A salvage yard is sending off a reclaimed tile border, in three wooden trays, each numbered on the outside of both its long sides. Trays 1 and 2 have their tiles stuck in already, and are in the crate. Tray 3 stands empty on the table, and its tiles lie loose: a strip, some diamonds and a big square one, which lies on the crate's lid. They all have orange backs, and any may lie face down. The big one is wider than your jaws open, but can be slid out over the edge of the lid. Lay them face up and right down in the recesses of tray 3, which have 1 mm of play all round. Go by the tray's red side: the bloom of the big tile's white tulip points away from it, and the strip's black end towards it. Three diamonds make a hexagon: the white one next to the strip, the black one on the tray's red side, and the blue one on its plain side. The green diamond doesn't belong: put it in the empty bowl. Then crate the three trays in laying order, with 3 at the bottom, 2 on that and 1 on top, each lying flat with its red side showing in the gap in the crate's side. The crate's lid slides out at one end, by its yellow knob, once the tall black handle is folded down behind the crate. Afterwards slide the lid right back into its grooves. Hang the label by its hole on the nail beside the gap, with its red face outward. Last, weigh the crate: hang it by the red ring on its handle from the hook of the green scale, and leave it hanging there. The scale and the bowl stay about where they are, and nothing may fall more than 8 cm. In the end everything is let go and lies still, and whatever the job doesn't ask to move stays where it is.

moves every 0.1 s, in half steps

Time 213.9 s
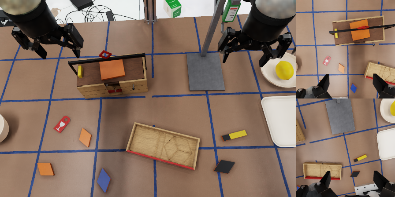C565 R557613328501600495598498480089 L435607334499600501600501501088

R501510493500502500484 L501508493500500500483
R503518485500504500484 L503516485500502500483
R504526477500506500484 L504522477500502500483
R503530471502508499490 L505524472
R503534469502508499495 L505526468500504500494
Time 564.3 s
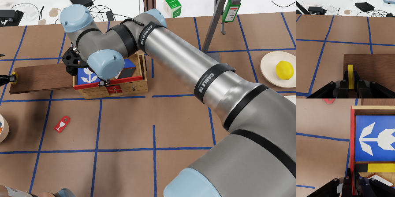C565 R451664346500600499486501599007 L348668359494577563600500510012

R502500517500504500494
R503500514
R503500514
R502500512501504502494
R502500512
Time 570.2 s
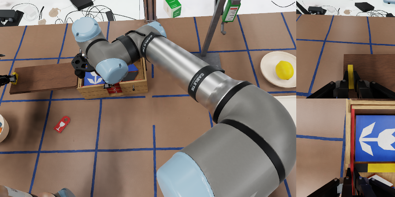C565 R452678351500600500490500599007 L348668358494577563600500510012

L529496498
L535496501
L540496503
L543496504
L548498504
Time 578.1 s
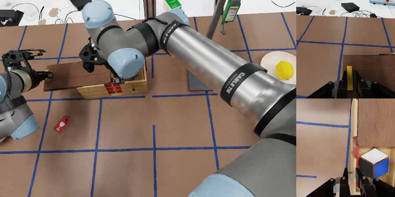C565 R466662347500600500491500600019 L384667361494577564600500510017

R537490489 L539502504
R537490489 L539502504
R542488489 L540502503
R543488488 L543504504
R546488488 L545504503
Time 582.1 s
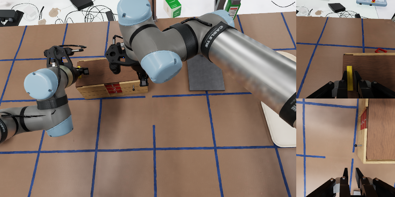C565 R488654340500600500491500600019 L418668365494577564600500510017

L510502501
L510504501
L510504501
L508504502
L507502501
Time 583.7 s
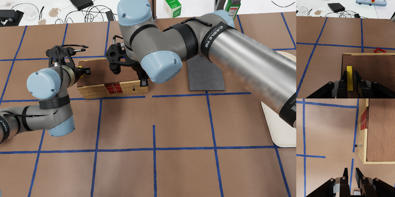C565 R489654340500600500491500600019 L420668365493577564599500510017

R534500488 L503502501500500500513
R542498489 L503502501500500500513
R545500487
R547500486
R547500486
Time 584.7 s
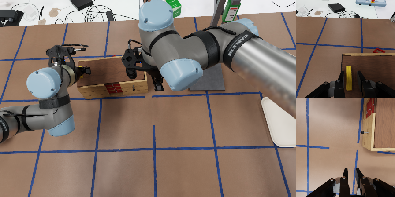C565 R501655335500600500491500600019 L420666365493577564599500510030

R547500486 L499456494
R547500486 L499456494
R547500486 L499454494
R541500487 L499460494
R541500487 L495470491500494500536
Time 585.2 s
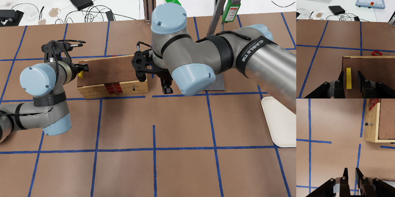C565 R507655333500600500491500600019 L420661364493577564599500510030

R542500486 L491478491500490500536
R545500487 L487486489500486500536
R547500486 L487490489499486498536
R547500486 L484492488499484498523
R547500486 L484494488499484498507
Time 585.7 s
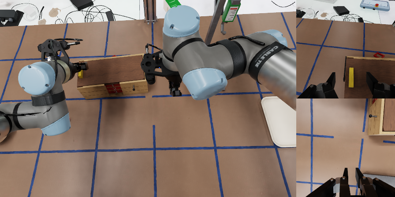C565 R515655331500600500491500600019 L418658363489577563599500517066

R547500486 L483496486499484498500
R541500487 L486496487500486500500
R541500487 L486500487500486500500
R541500487 L486502487500484500500
R542500486 L486504487500484500500
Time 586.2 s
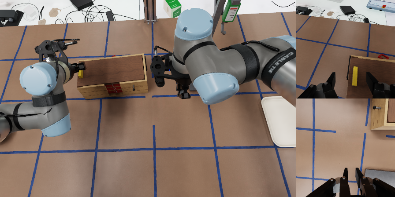C565 R521655329500600500491500600019 L416658361484577562597500525066

R544500485 L484504488499482498500
R547500486 L484506488499482498500
R547500486 L483506486499482498500
R547500486 L483506486499482498500
R541500487 L486506487500484500500
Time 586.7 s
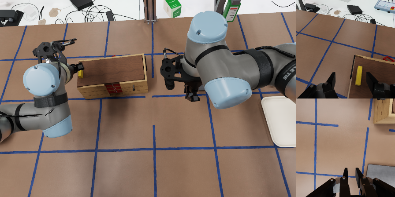C565 R528655326500600500491500600019 L413658359479577560594499534066

R542500486 L486508487500484500500
R542500486 L486508487500484500500
R544500485 L486508487499484498500
R544500485 L486508487499482498500
R547500486 L486508487499482498500
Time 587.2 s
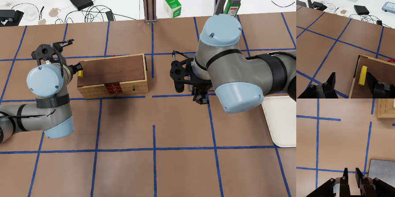C565 R534655324500600500491500600019 L411659358474577559591499542066

R547500486 L485510485499482498500
R547500486 L484510488499482498500
R541500487 L487508489499484498500
R541500487 L487508489499484498500
R542500486 L487508489500484500500
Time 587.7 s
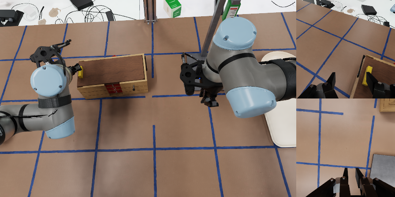C565 R541656322500600500491500600019 L409660356470577556587498550066

R544500485 L486508487500484500500
R544500485 L486508487500482500500
R547500486 L486508487499482498500
R547500486 L486508487497482499500
R547500486 L486508487497482499500
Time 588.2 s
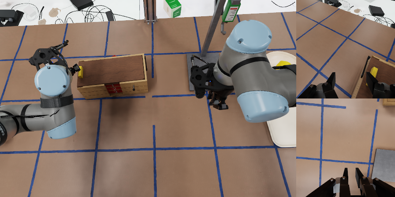C565 R548656320500600500491500600019 L407661354465577553582498557066

R541500487 L487506489499484498500
R541500487 L489506488500484500500
R542500486 L489506488500484500500
R544500485 L489506488500484500500
R545500487 L489508488499484498500
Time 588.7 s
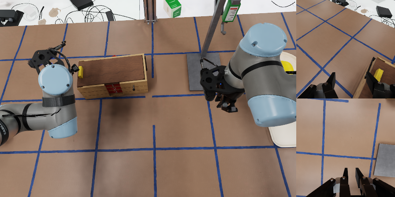C565 R554656317500600500491500600019 L405662353461577550577498564066

R547500486 L489508488499482498500
R547500486 L489508488499482498500
R546502484 L489508488499482498500
R541502487 L490506490499484498500
R541502487 L490506490500484500500
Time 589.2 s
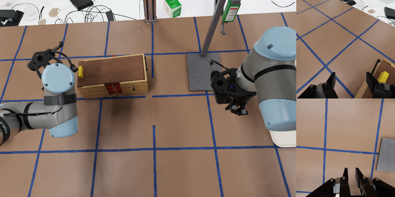C565 R561656315500600500491500600019 L403663351457578546571497571066

R542500486 L490506490500484500500
R544500485 L489506488498484501500
R546500484 L489508488497482499500
R546500484 L489508488499482498500
R546502484 L489508488499482498500
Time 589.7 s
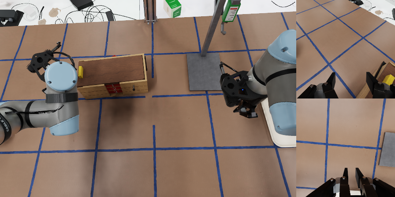C565 R568656313500600500491500600019 L401664350453578542564497577066

R546502484 L489508488499482498500
R541502487 L492506489500484500500
R542500486 L492506489500484500500
R542500486 L492506489500484500500
R544500485 L492506489499484498500
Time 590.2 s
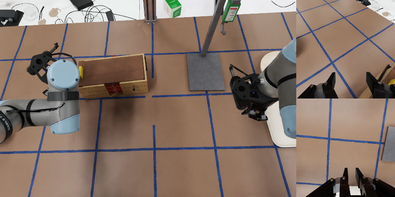C565 R574656311500600500491500600019 L400664348450578538557497582066

R546500484 L491508487499482498500
R546502484 L491508487499482498500
R546502484 L491508487499482498500
R546502484 L491508487499482498500
R540502485 L492506489498484501500
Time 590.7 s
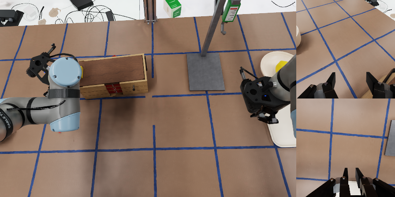C565 R581657309500600500491500600019 L399665346447579533549497587066

R541500484 L492506489498484501500
R541500484 L493506488498484501500
R544500485 L493506488499484498500
R546500484 L493506488499484498500
R546502484 L493508488499482498500
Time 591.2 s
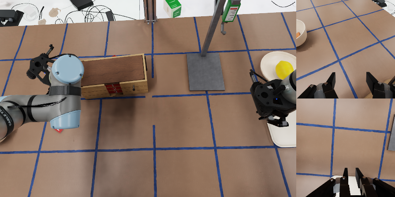C565 R587657306500600500491500600019 L397666345445579528542497591066

R546502484 L492508489499482498500
R546502484 L492508489499482498500
R541502487 L494506489500484500500
R542500486 L493506488500484500500
R542500486 L493506488500484500500
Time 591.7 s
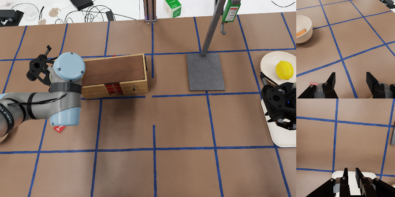C565 R594657304500600500491500600019 L396667343443579523533497594066

R544500485 L493506488499484498500
R546502484 L493506488499482498500
R546502484 L495508487499482498500
R546502484 L493508488499482498500
R546502484 L493508488500482500500
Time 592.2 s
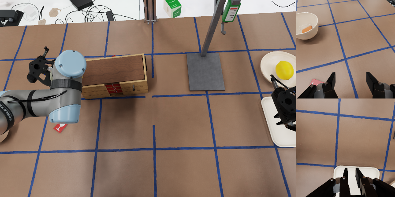C565 R601657302500600500491500600019 L396668342442579518525497597066

R541500487 L493506488500484500500
R531500490 L491510480499472498500
R519500494 L489514472499460498500
R510500497 L488518466498448496500
R504500498 L485522460498440496500
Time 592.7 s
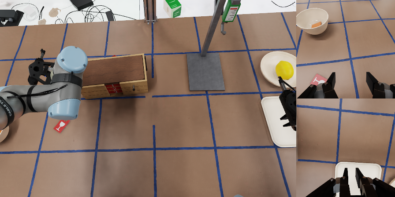C565 R605657300500600500491500600019 L394670339440580508508497600066

L489522458498434496500
L489522456499432498500
L494524455499432498500
L496524455499432498500
L498524455498432496500
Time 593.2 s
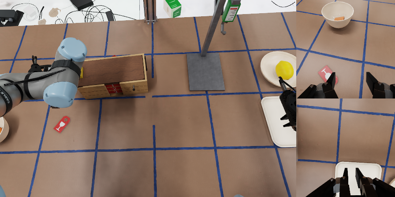C565 R605657300500600500491500600019 L393673332442581487474497597066

L501524456498432496500
L506522456498432496500
L507522455498432496500
L512522455498432496500
L513522457498434496500
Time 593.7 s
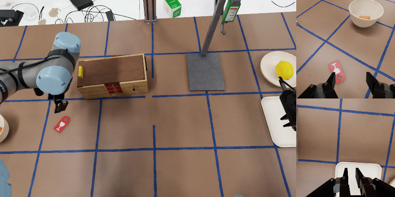C565 R605657300500600500491500600019 L394677326452582468442498582066

L512518464498446496500
L512518468499452498500
L510518472499458498500
L509516479497470499500
L507516480497472499500
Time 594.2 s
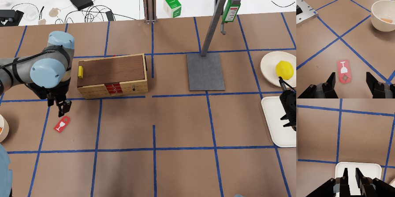C565 R605657300500600500491500600019 L395680322462582457424499565066

L506516481499474498500
L507514483499476498500
L503516485499482498500
L502516487499486498500
L500516488499492498500
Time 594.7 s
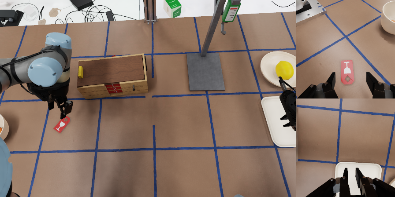C565 R605657300500600500491500600019 L396682320467582453418500557066

L499518489500494500500
L500518491
L498516492
L499514494
L499512494
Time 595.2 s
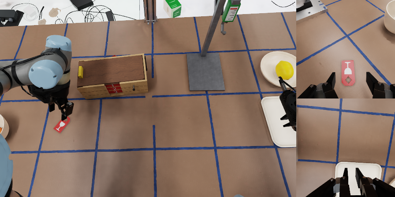C565 R605657300500600500491500600019 L396684319468582453417499556066

L499512494499498498500
L499510494
L499510494
L499510494
L499510494500498500500
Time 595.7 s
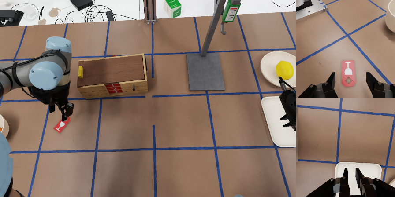C565 R605657300500600500491500600019 L396685318468582452416500555066

L499510494
L499510494
L499508494
L499508494497498499500
L499508494
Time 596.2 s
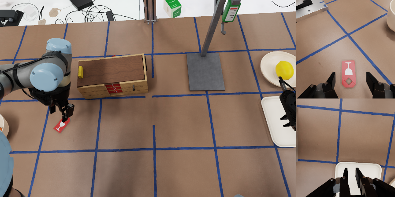C565 R605657300500600500491500600019 L396687318469582452416500554066

L500508496
L500506496
L499504498
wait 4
L499510494
L498516492
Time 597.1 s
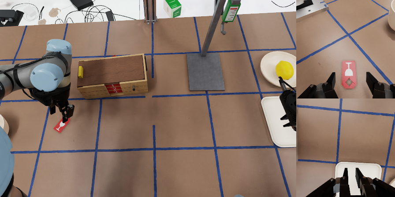C565 R605657300500600500491500600019 L395688317469582451416500554066

L496522489
L496526489
L496526489
L496526489
L496524489
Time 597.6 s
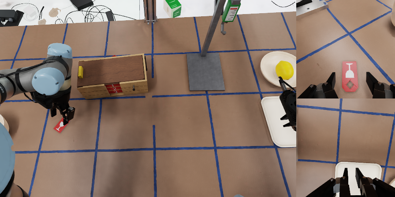C565 R605657300500600500491500600019 L395691316469582451416501554066

L497520490
L496518493
L496516493
L497516495
L497514495
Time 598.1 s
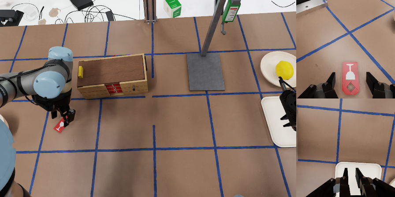C565 R605657300500600500491500600019 L395694315469582451416501554066

L497514495
L497512495
L498510496
L498510496
L498508496
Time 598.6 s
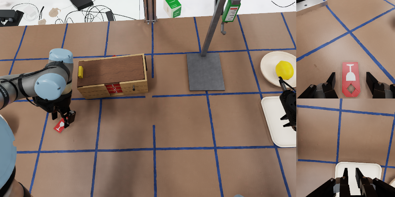C565 R605657300500600500491500600019 L394696314469582451416501554066

L498508496
L498508496
L498508496
L498508496
L498508496
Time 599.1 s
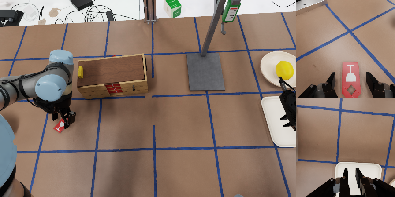C565 R605657300500600500491500600019 L394697314469582451416501554066

L499508498
L499508498
L499508498
L499506498
L499504498
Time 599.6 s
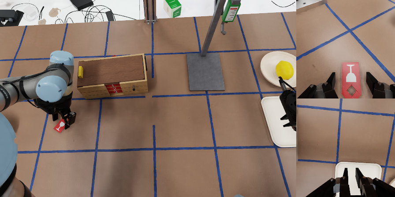C565 R605657300500600500491500600019 L394698313469582451416501554066

hold
hold
L499502498501502502460
L500502500501502502460
L500502500500500500460
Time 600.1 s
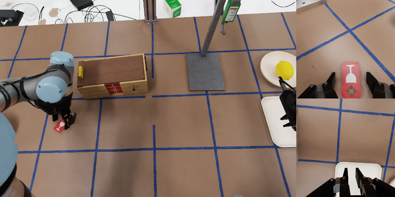C565 R605657300500600500491500600019 L394698313469582451416500554059

hold
L500500500500500500460
L503494501499500498460
L503494501499500498460
L503494501502500499460
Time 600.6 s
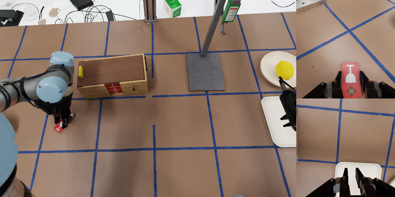C565 R605657300500600500491500600019 L394698313468581451416500554039

L501494502
L501496502
hold
hold
hold
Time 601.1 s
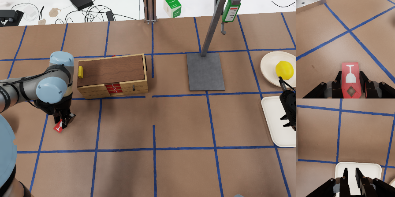C565 R605657300500600500491500600019 L394698313469582452416500554039

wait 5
L500488500
L500476500
L501464502
L501456502
L501452502
L503450501
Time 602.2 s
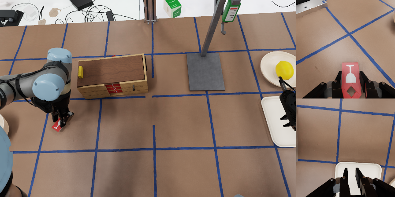C565 R605657300500600500491500600019 L394693313469582452416500554039

L503452501
L514458504508496498490
L523466505513494495490
L533474507518492495490
L541478507521492493490
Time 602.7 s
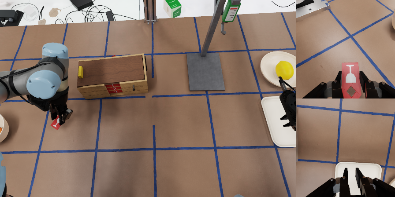C565 R605657300500600500491500600019 L396687314471584455415499553039

L539484508520494496490
L540488510522494495490
L542492509522492495490
L544496510524492494490
L547498511524492494490
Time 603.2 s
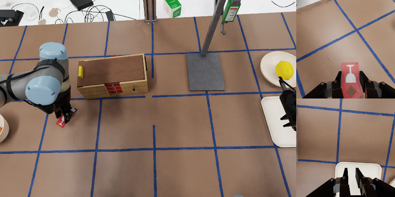C565 R605657300500600500491500600019 L403685315475590464413495549039

L546500509524492494490
L547500511524492494490
L547500511524492494490
L549500510527490495490
L549498510527490495490
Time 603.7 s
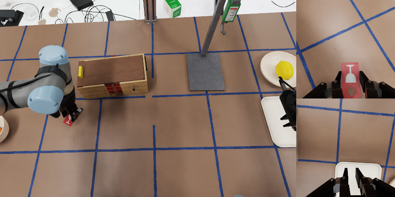C565 R605657300500600500491500600019 L410685317479595475411492544039

L547498511526490493490
L547498511524492494490
L547498511524492494490
L547500511526492493490
L550500512527492495490
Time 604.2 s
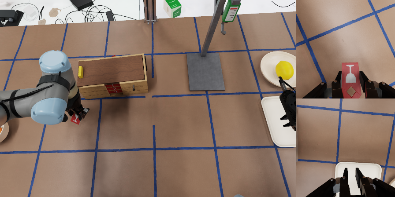C565 R605657300500600500491500600019 L417685319483598487409489539039

L547500511526492493490
L547498511524492494490
L547498511524492494490
L549498510526490493490
L549498510527490495490
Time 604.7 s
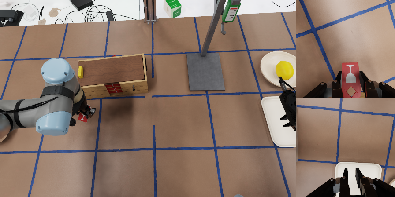C565 R605657300500600500491500600019 L424684320487599499407488533039

L547498511525490496490
L547498511525492496490
L547498511524492494490
L549498510526492493490
L549498510526492493490
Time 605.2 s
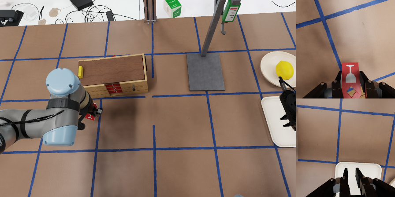C565 R605657300500600500491500600019 L431684322489599512405486527039

L547498511526492493490
L547498511526492493490
L547498511526490493490
L549498510526490493490
L549500510526490493490
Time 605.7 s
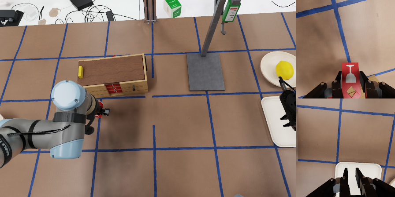C565 R605657300500600500491500600019 L438684324492597525403487521039

L546500509524492494490
L546500509524492494490
L546500509525492496490
L547500511525492496490
L549500510525490496490
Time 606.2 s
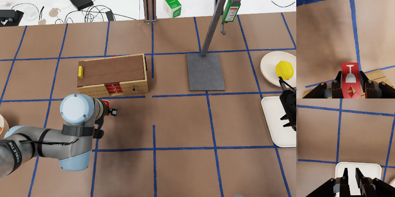C565 R605657300500600500491500600019 L445683325494593537402487515039

L546500509524492494490
L546500509524490494490
L546500509524492494490
L546500509526490493490
L549500510526490493490
